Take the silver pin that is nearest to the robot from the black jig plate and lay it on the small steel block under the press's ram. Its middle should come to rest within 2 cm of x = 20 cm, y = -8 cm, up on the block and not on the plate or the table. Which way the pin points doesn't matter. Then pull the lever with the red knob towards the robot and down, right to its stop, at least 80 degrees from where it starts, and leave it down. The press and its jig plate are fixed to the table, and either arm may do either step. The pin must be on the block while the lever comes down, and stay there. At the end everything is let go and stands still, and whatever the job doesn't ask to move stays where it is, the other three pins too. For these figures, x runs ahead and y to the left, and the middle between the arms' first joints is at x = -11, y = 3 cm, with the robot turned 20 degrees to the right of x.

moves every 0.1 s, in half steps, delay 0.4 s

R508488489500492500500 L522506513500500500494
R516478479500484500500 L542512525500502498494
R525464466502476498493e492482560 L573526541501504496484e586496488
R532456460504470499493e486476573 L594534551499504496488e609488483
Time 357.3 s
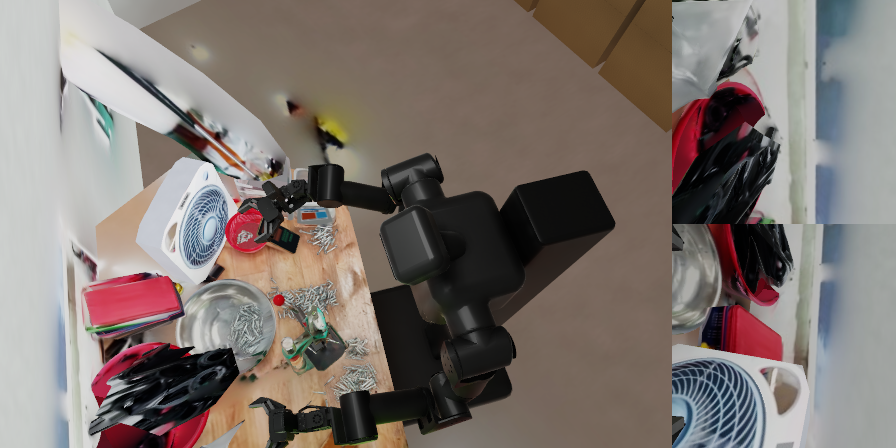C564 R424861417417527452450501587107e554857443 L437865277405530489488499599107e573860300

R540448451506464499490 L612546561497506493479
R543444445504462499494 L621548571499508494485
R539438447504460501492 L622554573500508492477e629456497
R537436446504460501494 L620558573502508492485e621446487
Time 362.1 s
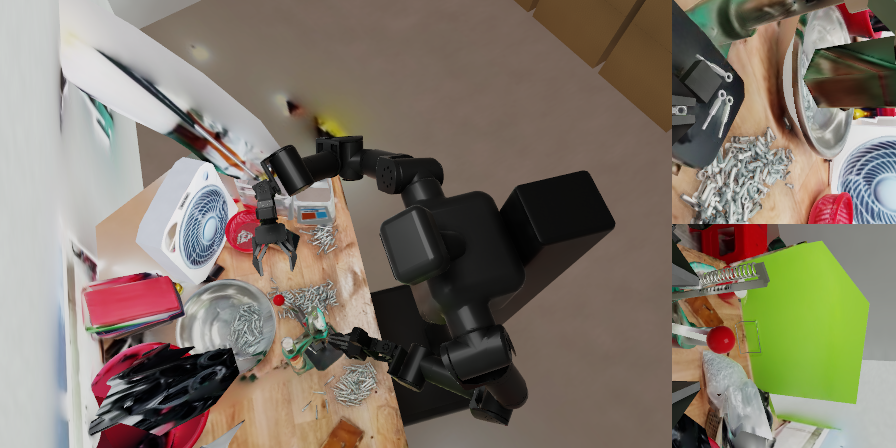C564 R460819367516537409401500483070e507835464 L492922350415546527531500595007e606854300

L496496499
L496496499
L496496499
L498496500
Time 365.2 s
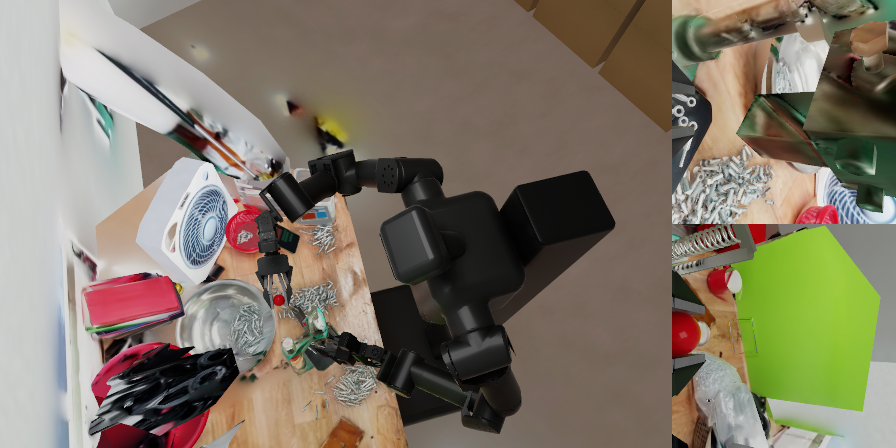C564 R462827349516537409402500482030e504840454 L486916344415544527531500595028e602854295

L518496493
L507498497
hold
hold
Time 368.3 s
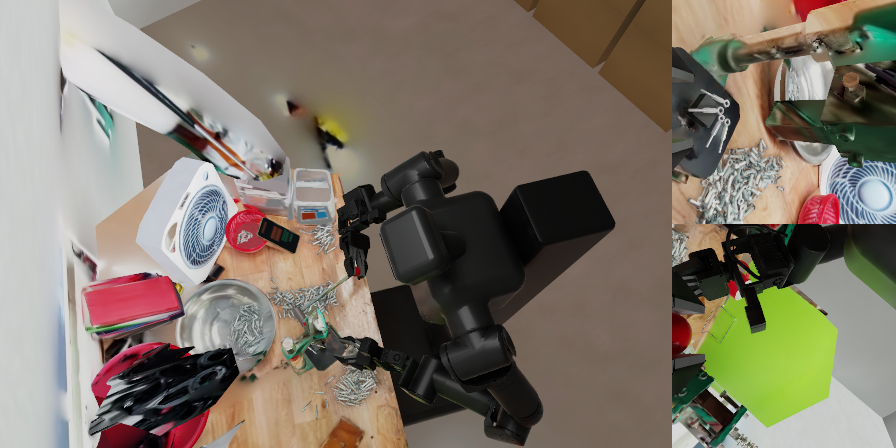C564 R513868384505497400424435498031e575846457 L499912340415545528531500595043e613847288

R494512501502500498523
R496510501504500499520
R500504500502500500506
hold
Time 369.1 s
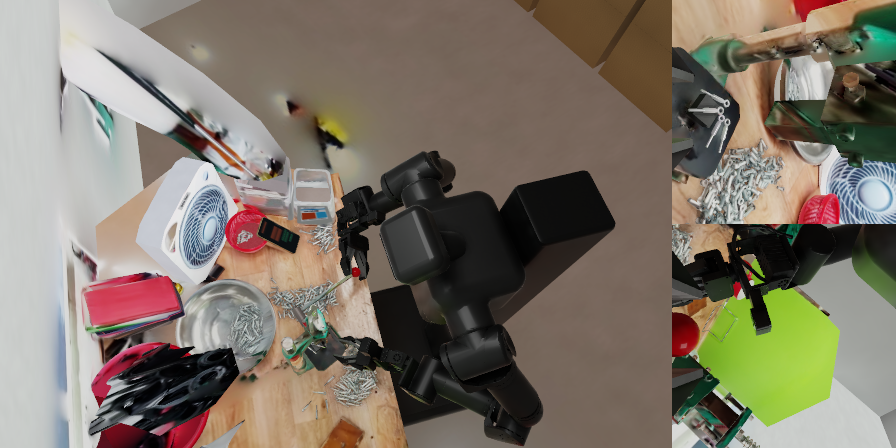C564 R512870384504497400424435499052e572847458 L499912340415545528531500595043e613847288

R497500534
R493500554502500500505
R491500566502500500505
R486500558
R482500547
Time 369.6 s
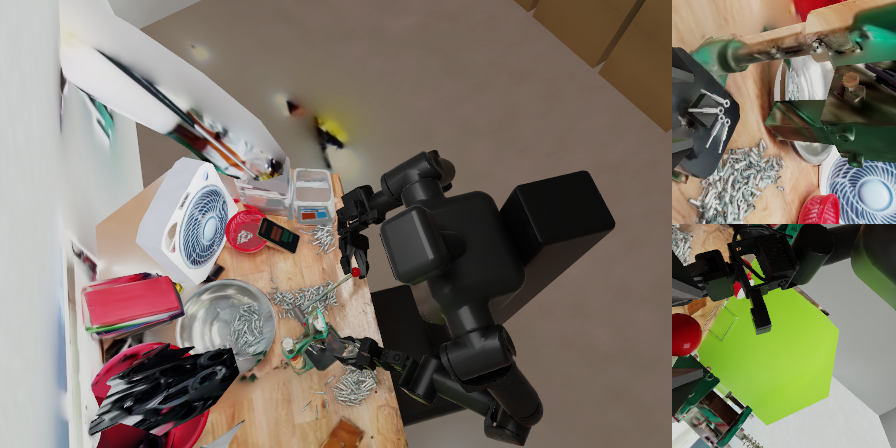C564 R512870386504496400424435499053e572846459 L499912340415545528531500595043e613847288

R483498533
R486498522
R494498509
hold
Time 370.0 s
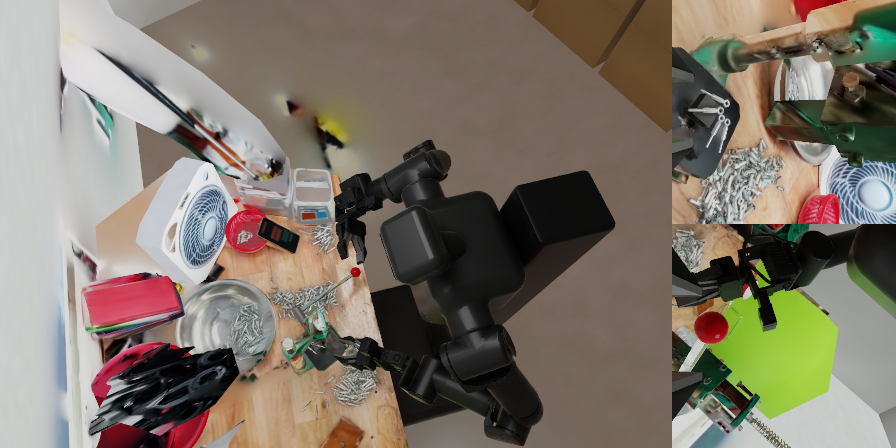C564 R509870399504497400424435499057e567843466 L499912340415545528531500595043e613847288

hold
hold
hold
hold
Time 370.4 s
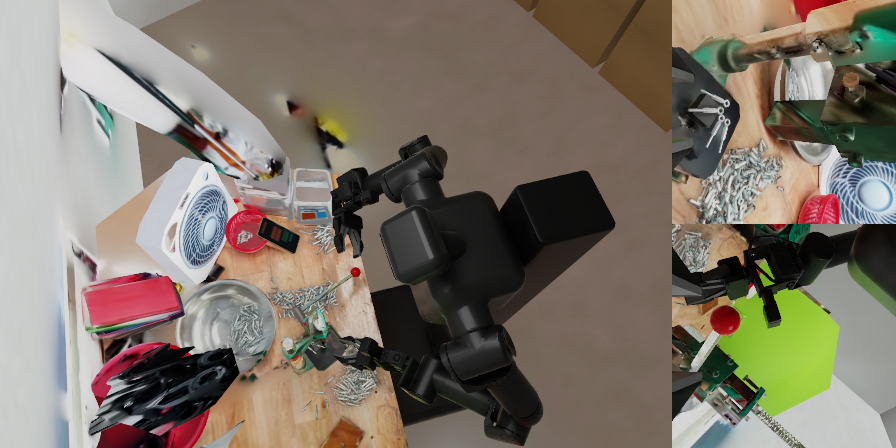C564 R507869402504497400424435499057e565842469 L499912340415545528531500595043e613847288

hold
hold
hold
hold
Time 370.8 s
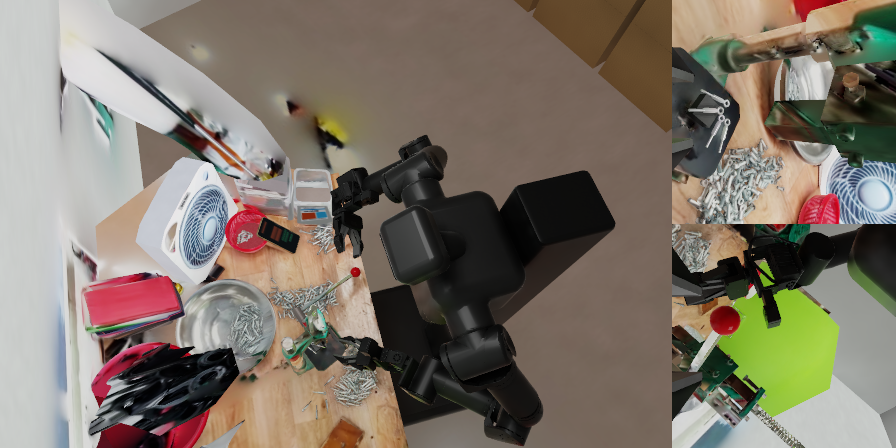C564 R507869402504497400424435499057e565842469 L499912340415545528531500595043e613847288

hold
hold
hold
hold
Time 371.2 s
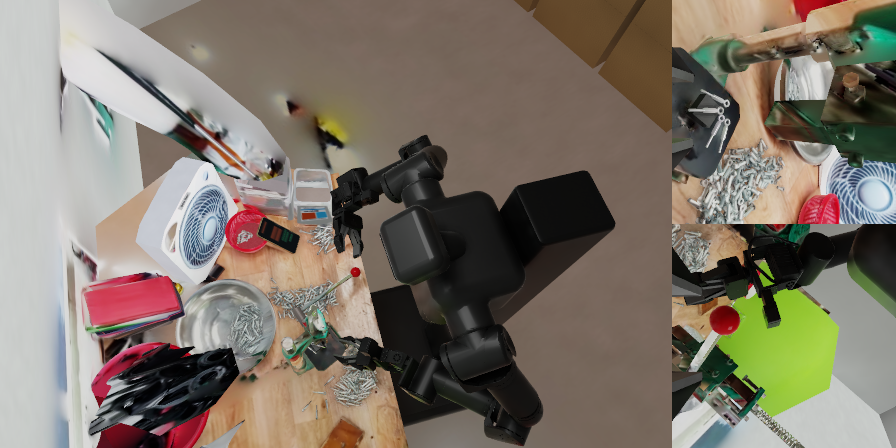C564 R507869402504497400424435499057e565842469 L499912340415545528531500595043e613847288

done
